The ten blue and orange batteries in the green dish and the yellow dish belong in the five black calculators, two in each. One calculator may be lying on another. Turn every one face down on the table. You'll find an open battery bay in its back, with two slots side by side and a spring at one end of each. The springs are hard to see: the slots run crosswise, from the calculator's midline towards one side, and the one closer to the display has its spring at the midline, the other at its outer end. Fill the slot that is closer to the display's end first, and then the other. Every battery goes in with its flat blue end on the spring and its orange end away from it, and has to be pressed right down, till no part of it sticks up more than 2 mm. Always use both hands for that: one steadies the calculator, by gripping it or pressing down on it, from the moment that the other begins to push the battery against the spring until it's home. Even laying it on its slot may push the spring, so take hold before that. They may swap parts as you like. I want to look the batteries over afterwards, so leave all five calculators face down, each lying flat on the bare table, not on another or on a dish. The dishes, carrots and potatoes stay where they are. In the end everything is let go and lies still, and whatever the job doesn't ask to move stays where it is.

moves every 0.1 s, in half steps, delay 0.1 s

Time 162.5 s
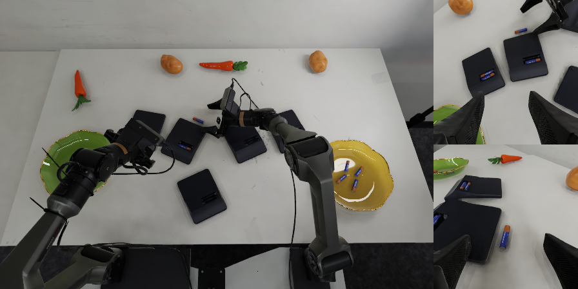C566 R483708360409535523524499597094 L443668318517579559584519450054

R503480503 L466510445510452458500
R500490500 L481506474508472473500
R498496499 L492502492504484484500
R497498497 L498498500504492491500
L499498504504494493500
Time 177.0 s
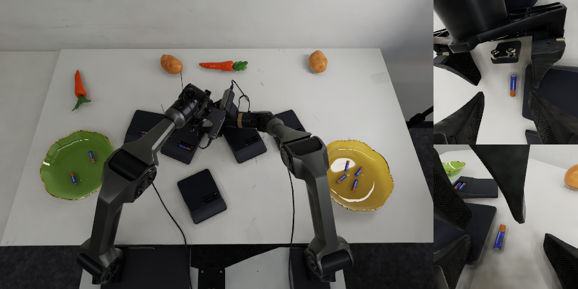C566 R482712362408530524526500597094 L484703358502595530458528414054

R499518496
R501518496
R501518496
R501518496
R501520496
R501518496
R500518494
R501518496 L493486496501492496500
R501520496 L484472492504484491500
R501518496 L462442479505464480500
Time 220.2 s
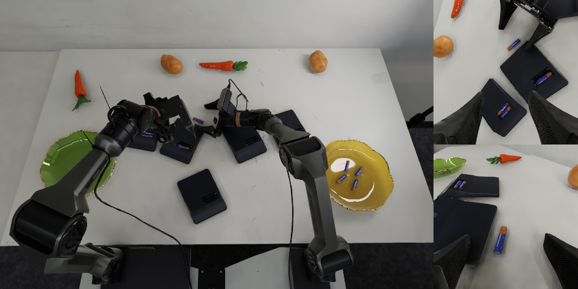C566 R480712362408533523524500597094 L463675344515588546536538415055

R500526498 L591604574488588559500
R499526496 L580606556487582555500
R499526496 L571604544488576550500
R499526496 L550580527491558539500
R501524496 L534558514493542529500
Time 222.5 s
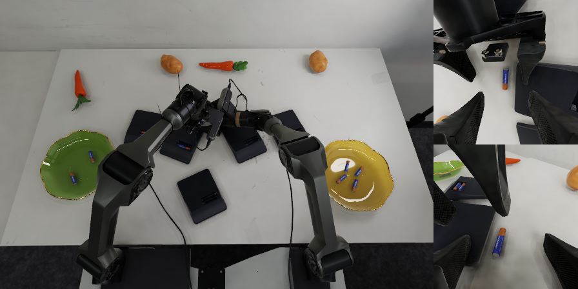C566 R480712363408531524525500597094 L480699355501595530466529411055

R501516496 L416388445514418449500
R501516496 L412396427515412443500
R501516496 L409406416514410439500
R501516496 L410426403513410435500
R503516495 L410438395514408433500
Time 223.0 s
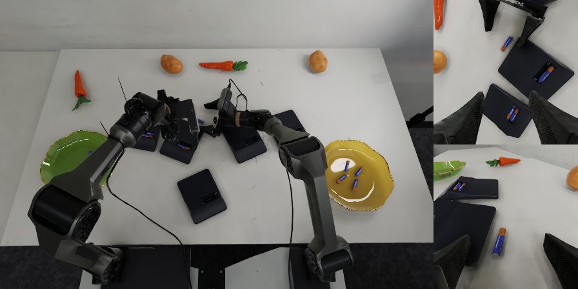C566 R480712363408531524525500597094 L463676342511590543527539412055

R503516495 L414460386513408429500
R501516496 L416476379513408427500
R501518496 L424494385513414429500
R501516496 L432506393514418431500
R501516496 L451510421511436446500
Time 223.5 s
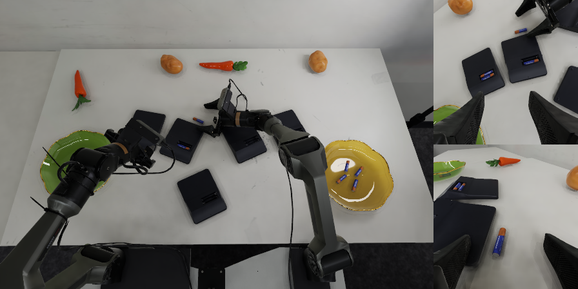C566 R480712363408531524525500597094 L443668318517579559584519450055

R501516496 L466512447510452458500
R503516495 L482506476506472474500
R503516495 L492500492504484484500
R501516496 L498498500504492491500
R501518496 L499498502504494493500
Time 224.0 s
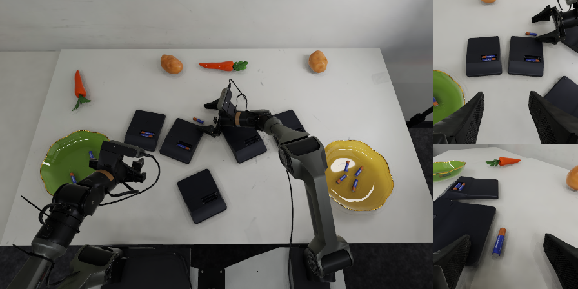C566 R480712363408531524525500597094 L437670309517573566596502473055

R503516495 L499498502505496495500
R503516495 L499500502503496495500
R501516496
R501516496
R503516495
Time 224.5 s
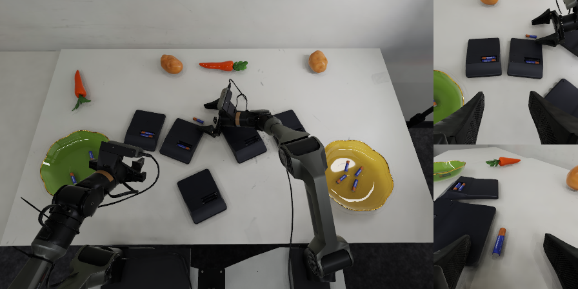C566 R480712363408531524525500597094 L437669310517572567597501474055

R503516495
R501516496
R501516496 L507496513500508508500
R503516495 L515490527498518515500
R503516495 L534484562496538534500
R501516496 L551480588494558549500
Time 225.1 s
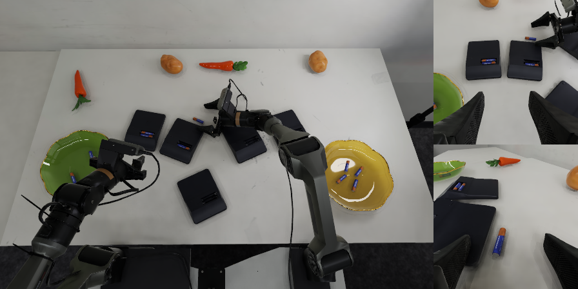C566 R480712363408531524525500597094 L438668312518572567596503471055

R503518495 L568490609491576562500
R503516495 L579502618489586571500
R501516496 L588522620489592573500
R501516496 L591540617489592571500
R503518495 L591564607488592567500
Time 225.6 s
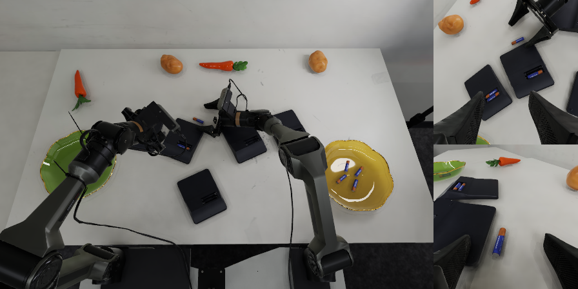C566 R480712363408531524525500597094 L455669335517583552562532428055

R501516496 L590576597487590565500
R501516496 L591592582487588563500
R503516495 L588604573486588561500
R503516495 L581606558487582555500
R501516496 L571604546487576549500
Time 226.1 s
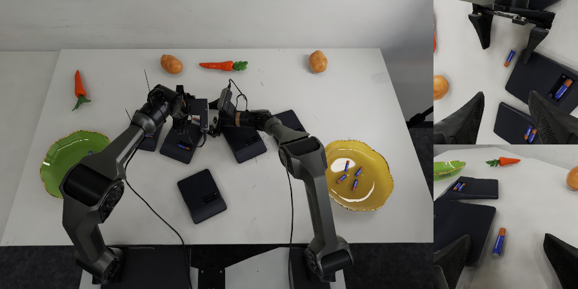C566 R480712363408531524525500597094 L475689354509593537495537407055

R501516496 L550582527491558537500
R503516495 L534560514493542529500
R503516495 L516530504494524518500
R501516496 L506510500497514511500
R501516496 L499500496498508509500
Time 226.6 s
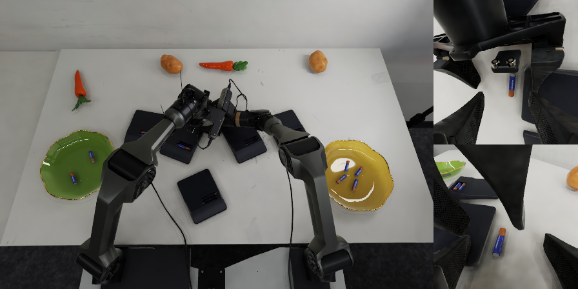C566 R480712363408531524525500597094 L483704358503595531460529413055

R503516495 L499498496498504507500
R503516495 L499500494498504507500
R501516496 L499500494498504507500
R501516496 L499502494499504504500
R503516495
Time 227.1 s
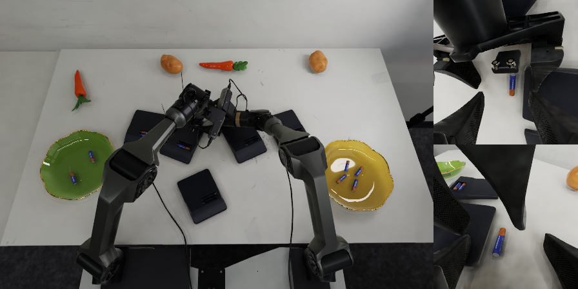C566 R480712363408531524525500597094 L483703358501595530458528414055

R503516495
R501516496
R501514496 L490488494501492496500
R501508496 L483474490502484491500
R503494495 L462444479505464480500
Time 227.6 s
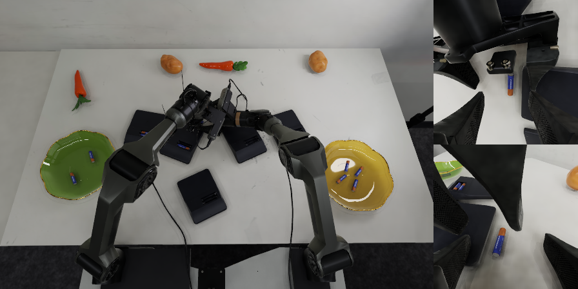C566 R480712363408531524525500597094 L483703357500596529458527413055

R503478495 L446414472511446468500
R509462494 L428394458514428455500
R513446495 L418386446515420447500
R514442497 L412394429516414440500
R510440500 L412404419515412438500
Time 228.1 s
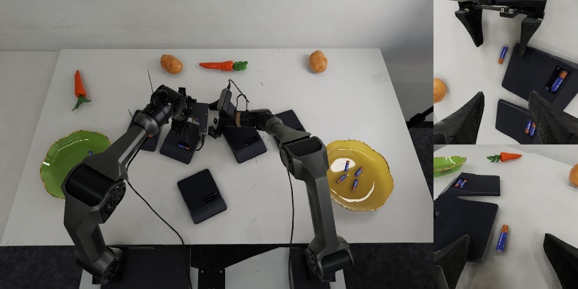C566 R481712361409535522524500597094 L470685348507593537499537407055

R510446506 L411422407515408435500
R508454508 L413434398514408433500
R506460509 L414456388513408429500
R506460507 L415472383514408426500
R506460507 L425492389515412428500
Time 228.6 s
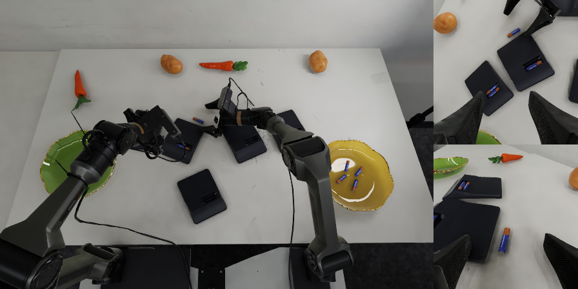C566 R481710361409535522523500597094 L450670328515584552566531431055

R506460507 L433502397514418431500
R503466505 L452506425513436445500
R502480501 L466506449510452456500
R500490498 L484502477508472473500
R500498498 L492496494506484484500
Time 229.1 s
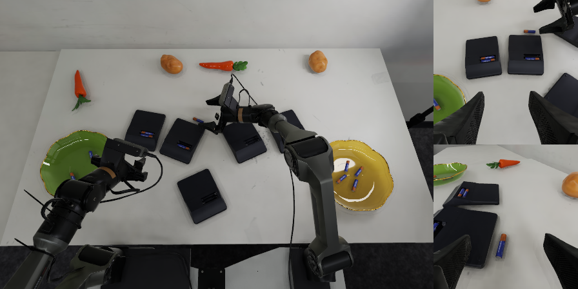C566 R482705362409534524525500597094 L438670310517574565595505470055

L499494504506492490500
L500494506506494492500
L500494506505494495500
L500494506505496495500
L499496504503496495500
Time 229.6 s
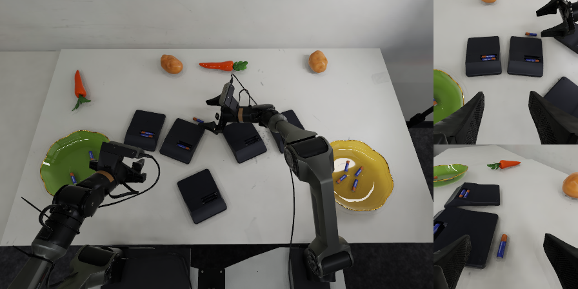C566 R482705362409533523525500597094 L437670309517573567597501474055

L499496502
hold
hold
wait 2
R496508501 L508496515500510508500
R492516502 L515492527498518515500
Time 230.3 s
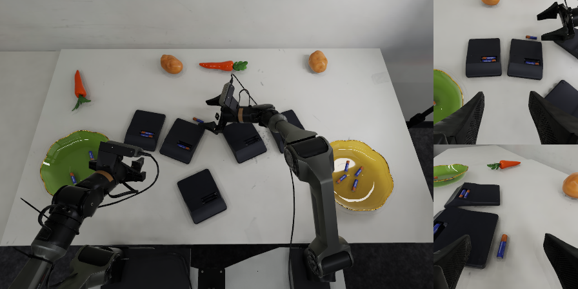C566 R482705362409533523525500597094 L437669310517572567597500475055

R486532503 L536484561496538532500
R480546503 L553480588493554547500
R482548502 L571490610490574560500
R484544502 L578502621488584569500
R490534500 L586524621487588571500
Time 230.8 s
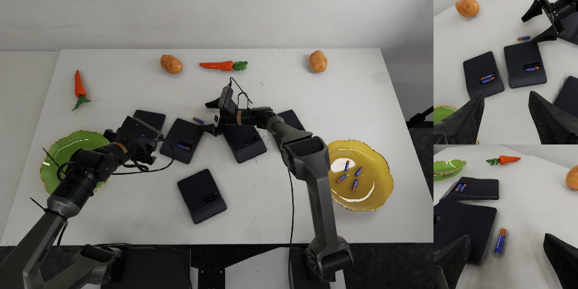C566 R481711362409534523525501597094 L447667325518578559582521446055

R494530500 L591540615486590569500
R494524500 L593562607488588567500
R496524499 L590576597487588563500
R495524497 L591594584486586559500
R497524497 L589604575486586559500
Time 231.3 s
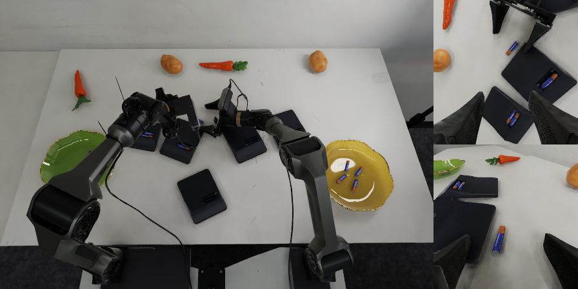C566 R481713363408532523525501597094 L467679348513590543521540411055

R497526497 L580608556486578553500
R497526497 L571604544487572549500
R495524497 L550582527491554537500
R495526495 L534560514493540529500
R497524497 L516530504496522517500
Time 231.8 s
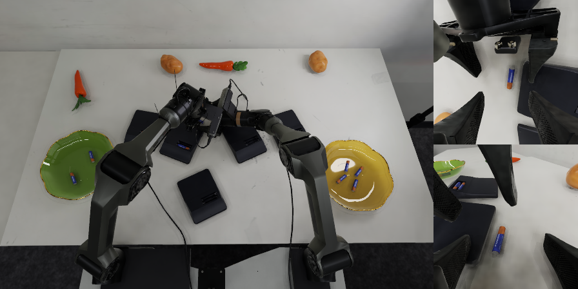C566 R480713363408531523525501597094 L482701358503595531465530411055

R499522496 L506510500496512509500
R499522496 L500502498497504505500
R499522496 L499500496
R499520496 L497502495
R499520494 L497502495
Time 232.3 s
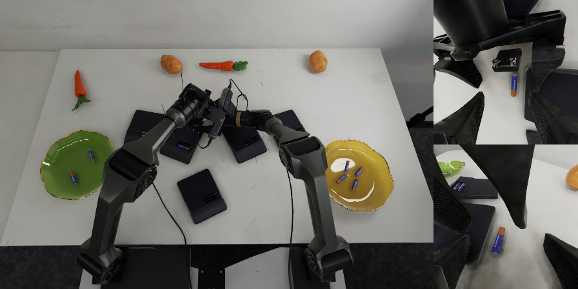C566 R480712363408530524525501597094 L484703359502595531458529414055

R499518494 L497502495
R499518494
R499518494
R499518494
R499518494
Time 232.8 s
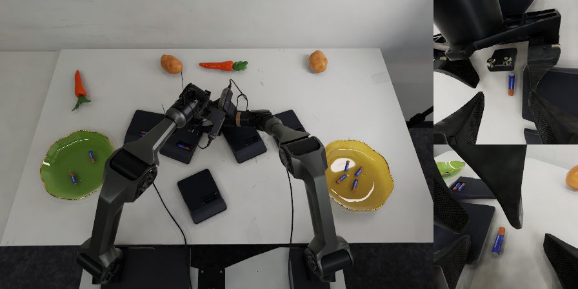C566 R480712363408530524525501597094 L483704358501595530458527413055

R499518494
R499518494
R499518494 L493486498501492496500
R499518494 L484472492504486491500
R499518494 L462442479505466480500
R499518494 L444416467509448469500
R499518494 L425396455512428456500
R499520494 L416388445515418447500
R499518494 L412396427515412443500
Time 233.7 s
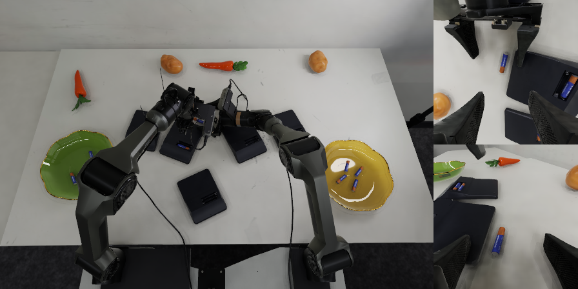C566 R480712363408530524525501597094 L474690352505594534486535407055

R499518494 L409406416514410439500
R499518494 L409424401513410435500
R499518494 L409438393514410433500
R499518494 L414460386514408431500
R499518494 L415476381513406427500
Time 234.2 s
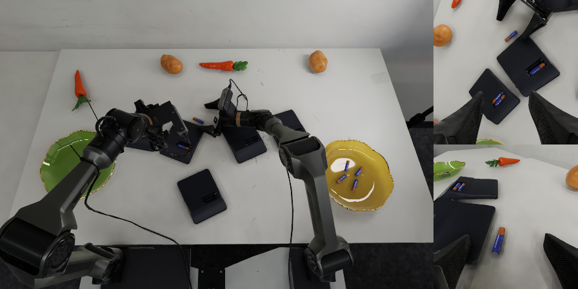C566 R480712363408530524525501597094 L454671333515586549554535423055

R499518494 L424494385513412429500
R499518494 L432506393514418431500
R499518494 L451512421511438446500
R499518494 L466512445510452456500
R499518494 L483504473508472473500
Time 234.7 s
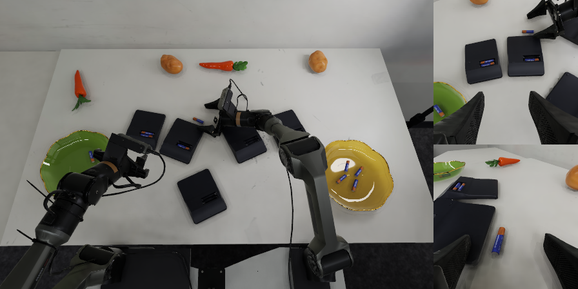C566 R480712363408530524525501597094 L438669311517574565595506468055

R499518494 L492500492506484484500
R499518494 L498498500504492491500
R499518494 L499498504502494493500
R499518494 L499498502503494495500
R499518494 L499498502503494495500
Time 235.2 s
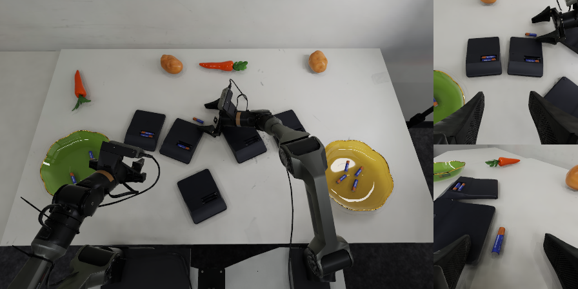C566 R480712363408530524525501597094 L437669309517573566596502473055

R499518494 L499500502503496495500
R499518494
R499518494
R499518494
R499518494
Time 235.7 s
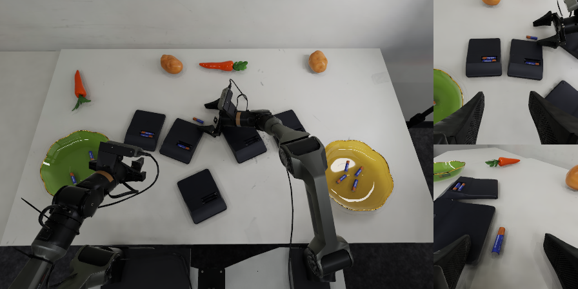C566 R480712363408530524525501597094 L437669310517572568597499476055

R499518494 L507496513498510509500
R499518494 L515490527498518515500
R499518494 L536484561496538532500
R499520494 L552482586491556548500
R499518494 L570492608488574561500
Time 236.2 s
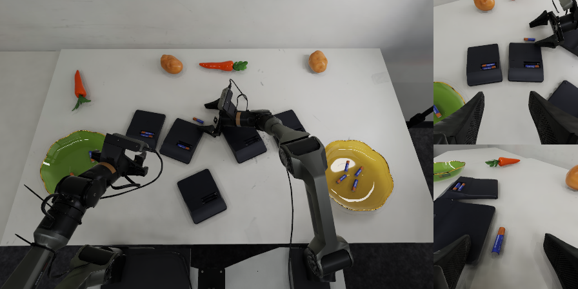C566 R480712363408530524525501597094 L440667316518573566593509465055

R499518494 L579504618488584569500
R499518494 L586524621488588569500
R499518494 L589540616486588569500
R499518494 L591562607488588567500
R499518494 L592576596487588563500
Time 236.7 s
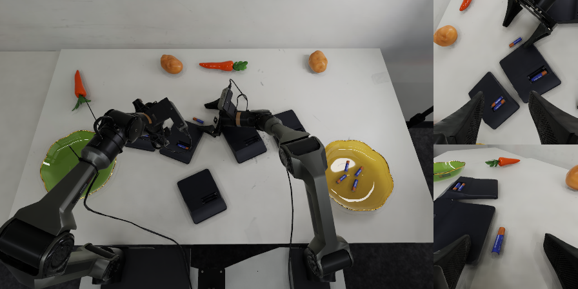C566 R480712363408530524525501597094 L461673342515587547541538417055

R499520494 L591592584486586559500
R499520494 L589604575485584557500
R499518494 L580606556486578553500
R499518494 L571604544487572549500
R499518494 L550580527491554537500
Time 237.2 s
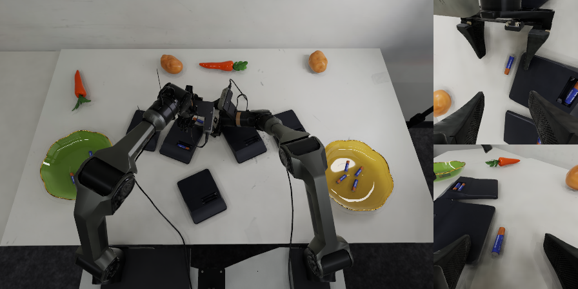C566 R480712363408530524525501597094 L478694355507594534482535408055

R499518494 L533560515492540527500
R499518494 L516530504494522516500
R499518494 L504512501496510509500
R499518494 L499502496498504507500
R499518494 L499500494
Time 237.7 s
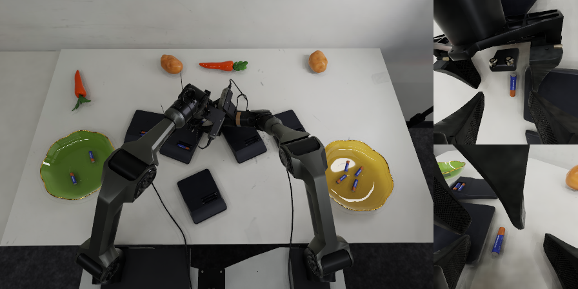C566 R480712363408530524525501597094 L483704358502595531458529414055

R499518494 L499500494
R499520494 L499502494
R499518494 L499502496
R499518494
R499518494
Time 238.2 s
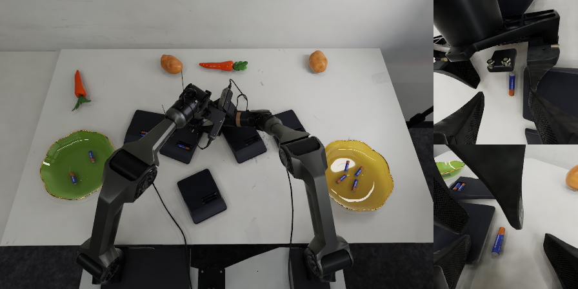C566 R480712363408530524525501597094 L483704358501595530457528414055

R499518494
R499518494
R499518494
R499514494 L493486496501492496500
R497510495 L484472492502484491500
R499496494 L461442477505464478500
R501480496 L442416467508446467500
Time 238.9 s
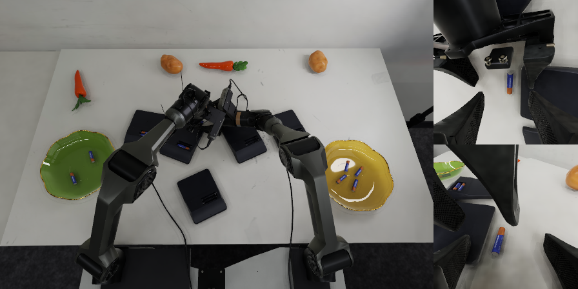C566 R480712363408530524525501597094 L482702356500595530460528413055

R505464495 L424398453512428456500
R511448493 L416388445516420449500
R511444495 L412396427515414443500
R510442498 L409406416514412439500
R509450502 L410424403513410435500
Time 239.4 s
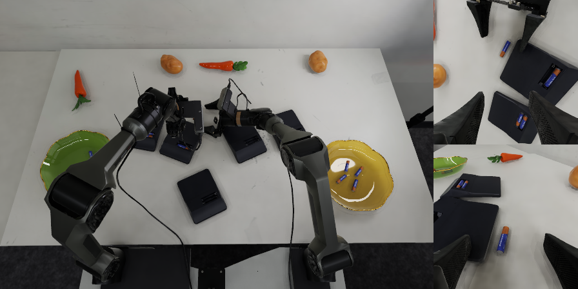C566 R481711361409535522523500597094 L466680346509591540513539409055

R507460504 L410438395514408433500
R508466506 L414460386514408431500
R508466506 L414476379513408429500
R508466506 L424494385513414429500
R506466507 L432506393514418431500
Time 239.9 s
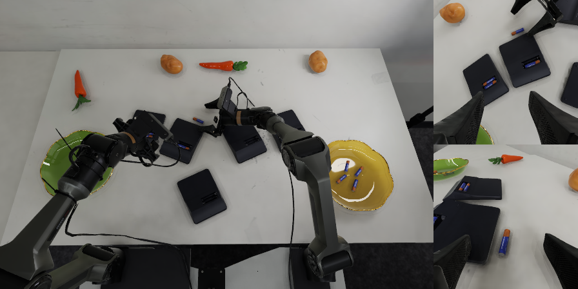C566 R481709361409535522523500597094 L447668323516581556576525441055

R506470507 L451512421511438446500
R503480503 L466512447510452458500
R500492500 L483506475508472473500
R500496498 L492500492506484484500
L496498501504492493500
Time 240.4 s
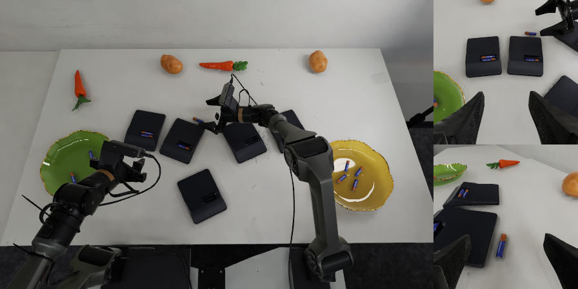C566 R482705362409534524525500597094 L437670309517573566596503472055

L499498502504494493500
L499498502503496495500
L499498502503496495500
hold
hold
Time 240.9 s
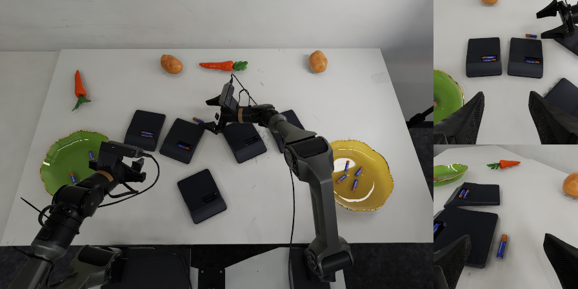C566 R482705362409533523525501597094 L437669309517572567597501474055

hold
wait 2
R496508501 L508496515500508508500
R492516502 L515492527498518515500
R486532503 L534482562496538534500
R481546505 L551478588494558549500
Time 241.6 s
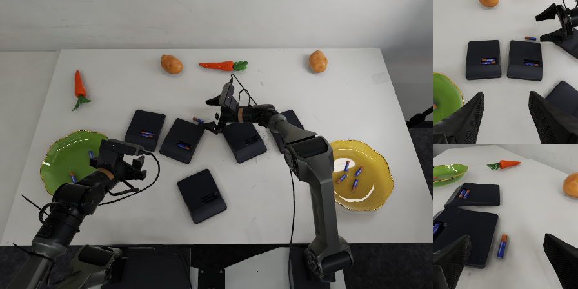C566 R482705362409533523525500597094 L438668312518572567596503472055

R481550505 L569490611491576562500
R482548502 L578504621489586571500
R488538501 L588524620489592571500
R494534501 L591540617489592571500
R495528503 L593562607488592567500
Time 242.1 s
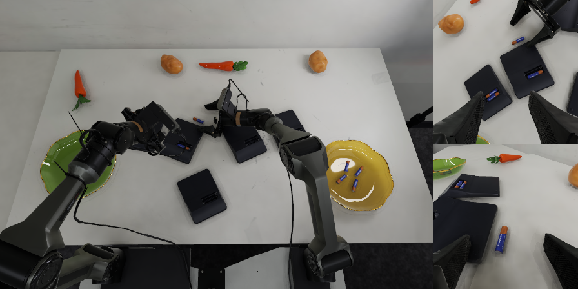C566 R480712362408533523524501597094 L455670335518583552562532428055

R496526501 L592576596487590565500
R496526501 L591592582486588561500
R496526499 L588602573486588559500
R496526499 L580606556487582555500
R496526499 L571604544488576550500
